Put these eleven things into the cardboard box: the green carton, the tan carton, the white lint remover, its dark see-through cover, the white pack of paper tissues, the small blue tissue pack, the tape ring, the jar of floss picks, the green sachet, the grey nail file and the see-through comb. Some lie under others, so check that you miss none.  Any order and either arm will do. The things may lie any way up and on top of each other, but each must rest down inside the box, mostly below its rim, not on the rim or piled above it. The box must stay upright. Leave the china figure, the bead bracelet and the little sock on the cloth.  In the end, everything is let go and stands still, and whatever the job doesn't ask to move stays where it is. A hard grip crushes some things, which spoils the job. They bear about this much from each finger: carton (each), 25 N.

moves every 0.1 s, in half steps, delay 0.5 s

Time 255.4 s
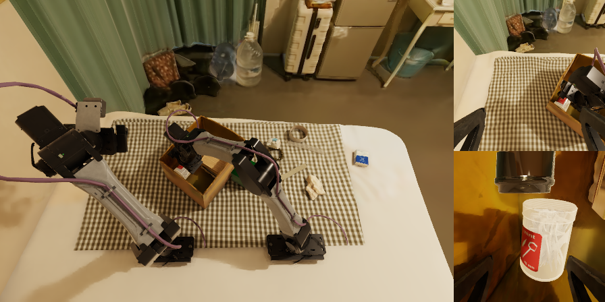C557 R452709375466591522575540448071 L418625347496559581600505502090

R607482505486488480495
R607484507489486482495
R597474509494484491495
R592468506495484495500
R592458506498484498500
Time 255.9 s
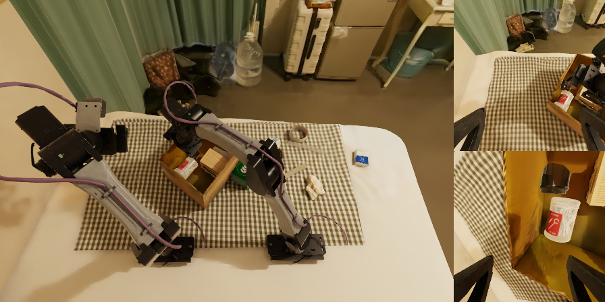C557 R459687379468592523579539452070 L418625347496559581600505502090

R589454510500484500500
R589458508500484500495
R587462507500484498495
R585464507498484498495
R585464507498484498500
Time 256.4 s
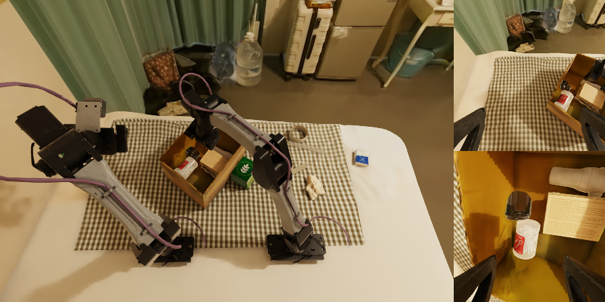C557 R476689384477596517584528455064 L418625347496559581600505502090

R587464507498484498500
R587462507500484500500
R584462505500484500495
R582462506500484500495
R582464504500484498495
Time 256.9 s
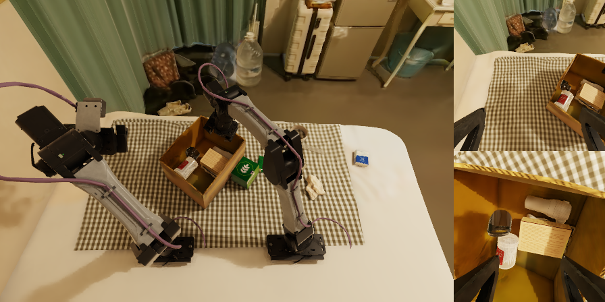C557 R495689391481597514589523460058 L418625347496559581600505502090

R582466506500484498500
R579468508502484500500
R577472512502484500500
R576480515504484499500
R576484517504484497500
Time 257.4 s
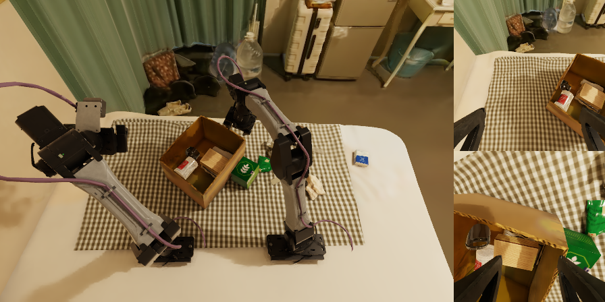C557 R511689397485598512592518465053 L418625347496559581600505502090

R574492517504484497495
R575500519503484495495
R575508521503484493500
R576516525503484493500
R578520527503486493500
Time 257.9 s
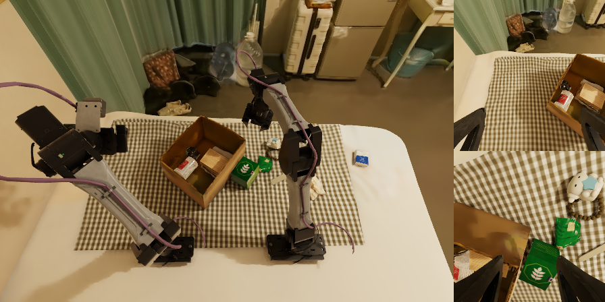C557 R528689401488599512595515471052 L418625347496559581600505502090

R578520527503486493500
R578520527503486493495
R576520527503486493495
R576518529505486493500
R577514531507486493500
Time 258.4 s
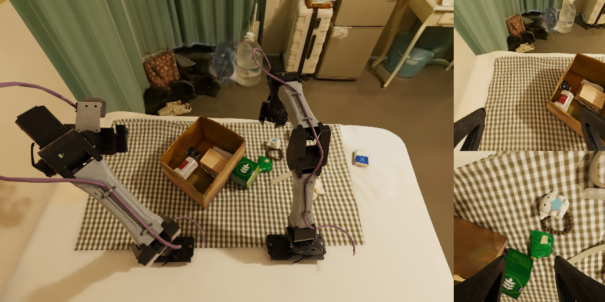C557 R543691406492599512597511478047 L418625347496559581600505502090

R577510535509486492500
R578506537509486492500
R578508537509486492500
R577510535509486492500
R577510533507486493495
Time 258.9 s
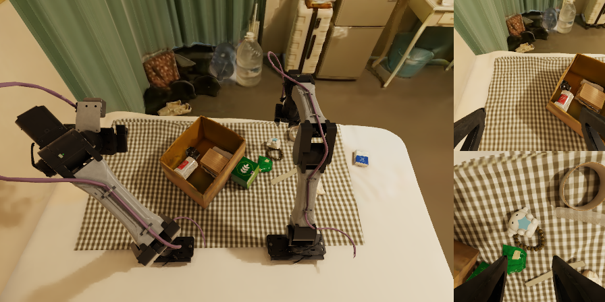C557 R561699411497599512599505485043 L418625347496559581600505502090

R577510535507488493495
R553502525508490497500
R546504520506490497500
R540504517506490497500
R538510520505490495500
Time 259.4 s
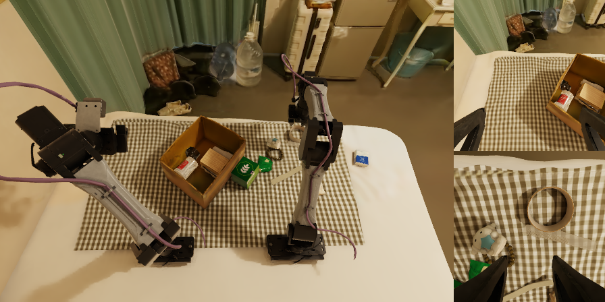C557 R575704417501599514600500491041 L418625347496559581600505502090

R529506513504492497500
R524506512
R520504511502498502500
R516506511501500504500
R514508510
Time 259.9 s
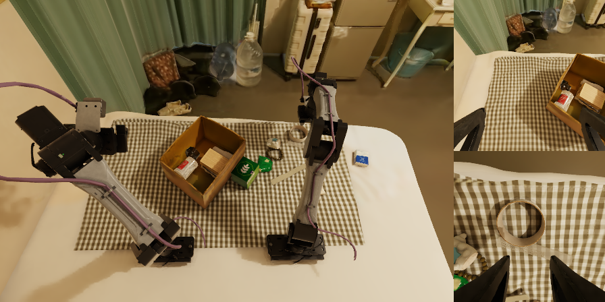C557 R585709421504599515600496498038 L418625347496559581600505502090

R511506504497502505500
R509504503
R509502503
R508502497497500505500
R508498497
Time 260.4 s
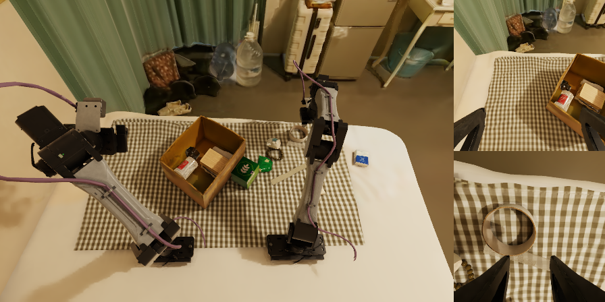C557 R589712423505599515600495500038 L418625347496559581600505502090

R506494497
R503490493
R501488494
R501488496
R501488496
